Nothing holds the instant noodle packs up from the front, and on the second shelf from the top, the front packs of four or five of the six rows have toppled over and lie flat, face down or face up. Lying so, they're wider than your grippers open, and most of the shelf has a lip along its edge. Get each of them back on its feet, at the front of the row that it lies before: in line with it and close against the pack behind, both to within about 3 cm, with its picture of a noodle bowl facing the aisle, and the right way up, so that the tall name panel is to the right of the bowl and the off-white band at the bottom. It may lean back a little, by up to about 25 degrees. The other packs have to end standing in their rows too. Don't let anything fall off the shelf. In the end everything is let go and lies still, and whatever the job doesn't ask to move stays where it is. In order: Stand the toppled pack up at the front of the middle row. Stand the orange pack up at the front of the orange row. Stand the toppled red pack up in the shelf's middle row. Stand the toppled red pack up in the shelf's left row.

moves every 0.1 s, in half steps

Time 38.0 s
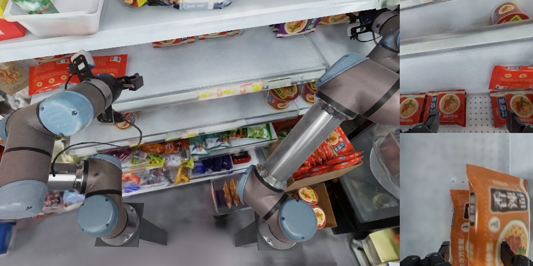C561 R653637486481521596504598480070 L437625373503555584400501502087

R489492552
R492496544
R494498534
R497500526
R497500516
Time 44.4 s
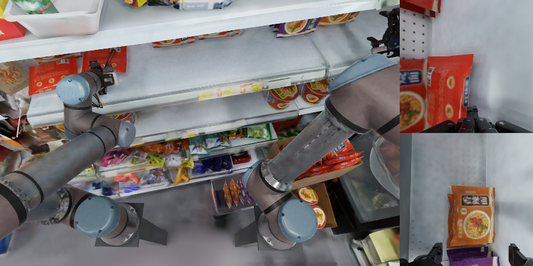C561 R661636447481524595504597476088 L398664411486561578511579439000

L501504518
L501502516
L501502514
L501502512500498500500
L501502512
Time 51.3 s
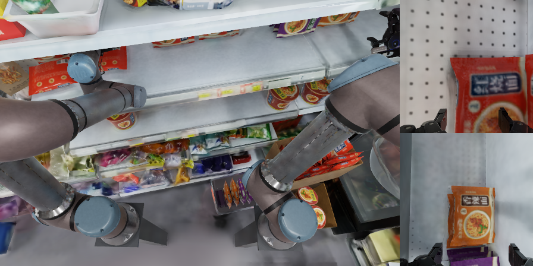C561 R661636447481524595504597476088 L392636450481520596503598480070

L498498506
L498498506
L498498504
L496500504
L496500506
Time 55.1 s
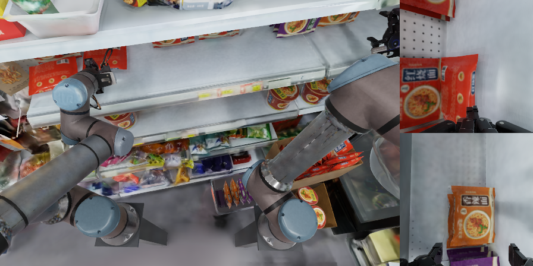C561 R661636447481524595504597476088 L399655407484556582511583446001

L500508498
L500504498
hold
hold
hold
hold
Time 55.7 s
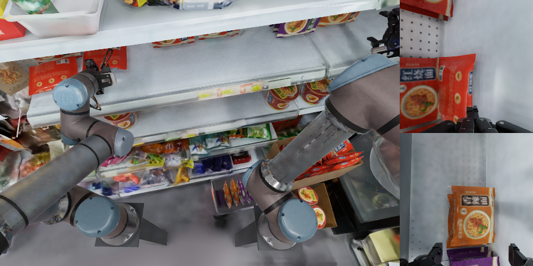C561 R661636447481524595504597476088 L399656406484556581511583445001

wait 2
L500506504498500500500
L500514506496500500500
L498522508494500498500
L498526508492500498500
L498526510492500498500
L498528510492500498500
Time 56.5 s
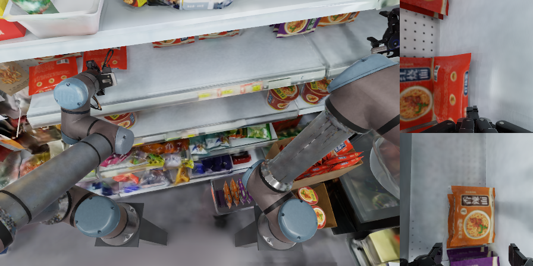C561 R661636447481524595504597476088 L398659407484559579512581442001

L497526512494500498500
L497524514494500500500
L497520516
L497516520496500500500
L497512522
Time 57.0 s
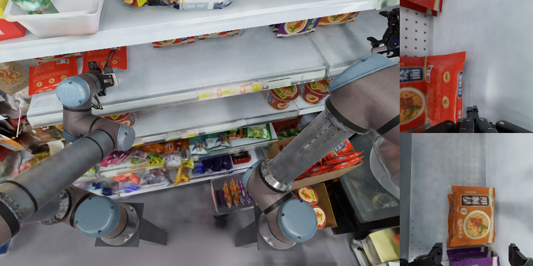C561 R661636447481524595504597476088 L398663409485561578512579440001

L497508524
L497506524
L495504524
L495502520
L497500518
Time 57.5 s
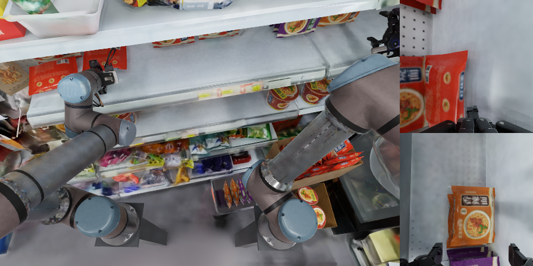C561 R661636447481524595504597476088 L398664412485562577512579439001

L497498516
L497498514
L497498514
L497498514
L497498514
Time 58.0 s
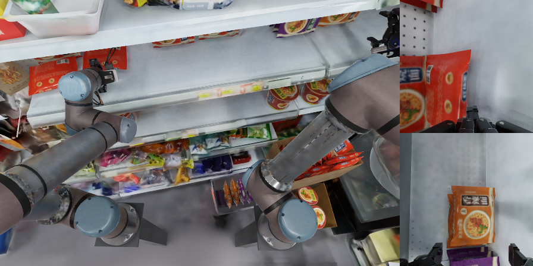C561 R661636447481524595504597476088 L397664414485562577512579439001

L497500514
L497500514
L497500514
L497498514
L497498514
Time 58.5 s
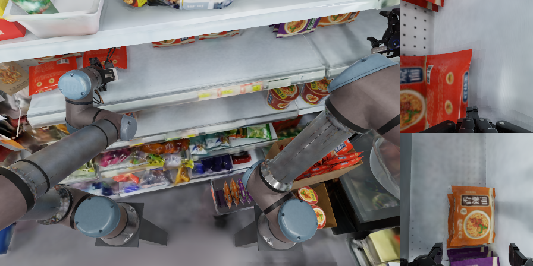C561 R661636447481524595504597476088 L397665416485562577512579439001

L497498512
L497498512
L500500500
L500500500
L500500496
L500498496
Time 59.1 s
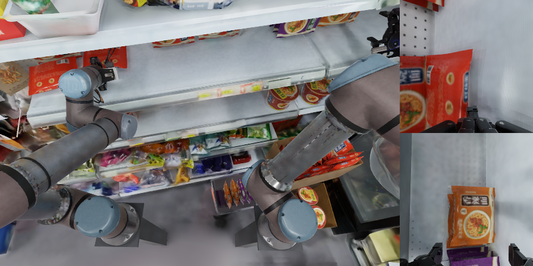C561 R661636447481524595504597476088 L397665416485562577512579439000

L500498496
hold
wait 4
L500490502512500503500
L500478506524500505500
L500466506536500508500
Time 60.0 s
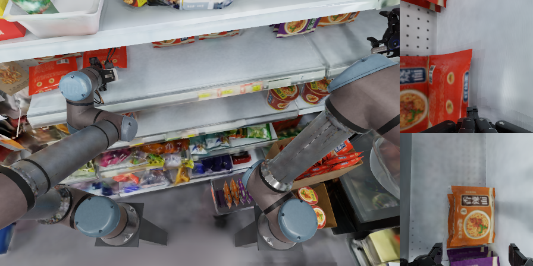C561 R661636447481524595504597476088 L397663416484559579511581442000

L500460506544500508500
L498458506546500508500
L498456504546500508500
L498462504540500508514
L498468502532500506505
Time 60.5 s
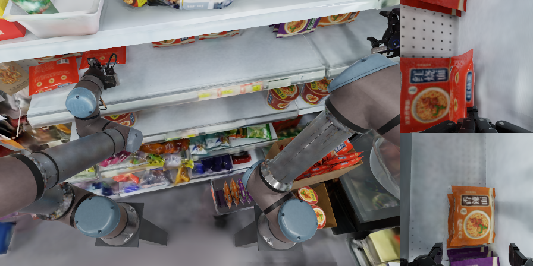C561 R661636447481524595504597476088 L397658417482539590508592462000

L500478502522500505505
L500486500514500503505
L500492502506500502493
hold
hold
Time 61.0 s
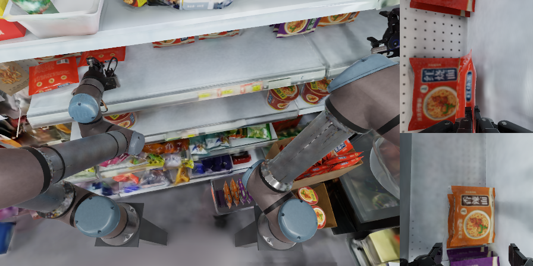C561 R661636447481524595504597476088 L397655417482532593506595468005

hold
hold
L500498502500500500514
L500494504500500500510
L500490504500500500522
L500488506500500500522
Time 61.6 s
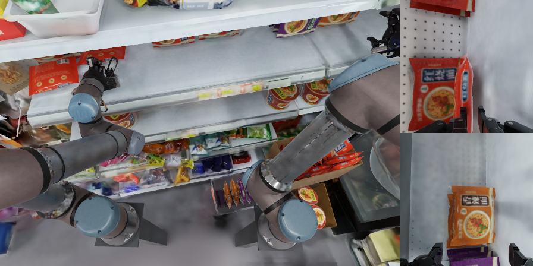C561 R661636447481524595504597476088 L397655417482532593506595468017

L500486508504500500521
L500488510506500500523
L497484516516500503523
L497480520526500505521
L495474526532500506517
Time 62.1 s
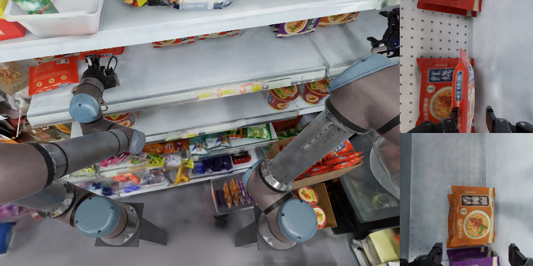C561 R661636447481524595504597476088 L396653419481527595505596474043

L495472528536500508515
L495456530528500505523
L494442532516500505521
L492440542506500502516
L489444552498500500516
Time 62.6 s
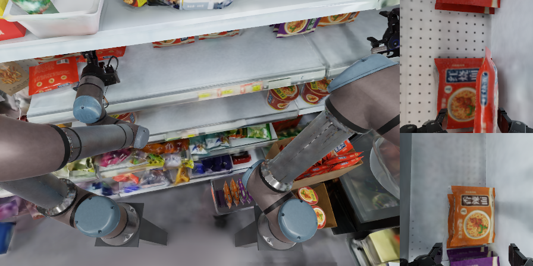C561 R661636447481524595504597476088 L396646423481515597503599486069

L487448559494500500500
L487454565492500498500
L487458569490500498500
L486460571490500498500
L486466571492500498500
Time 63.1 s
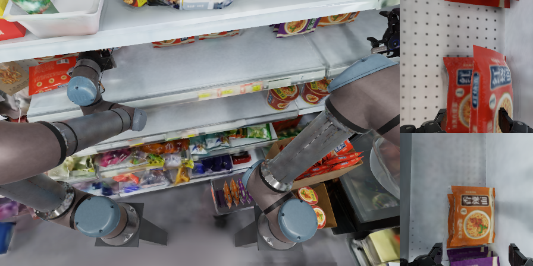C561 R661636447481524595504597476088 L394639433481519596504598482070

L484472571494500498500
L487482565
L487488559
L489492554
L490496550
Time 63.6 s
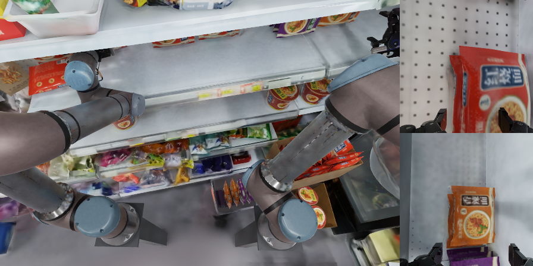C561 R661636447481524595504597476088 L392636442481521596505598480070

L492498544
L492500540
L494500532
L495502526
L497502518
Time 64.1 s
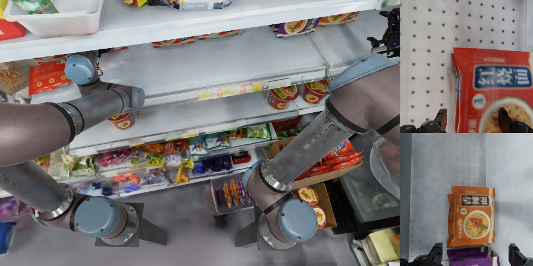C561 R661636447481524595504597476088 L391636448481521596505598480070

L499502512
L500500506
L500500504
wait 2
L505500478
L510498452
L503502406498500500493
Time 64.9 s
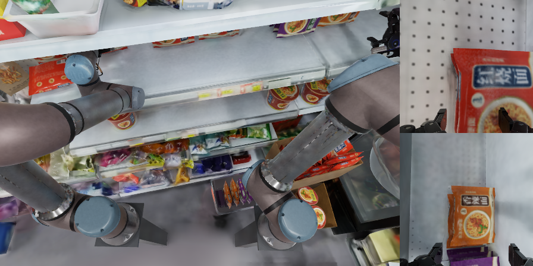C561 R661636447481524595504597476088 L391636446481521596505598479071

L495504366494500500493
L468512336490500500480
L445520319486502497480
L421528312482502497471
L405534309478500495472
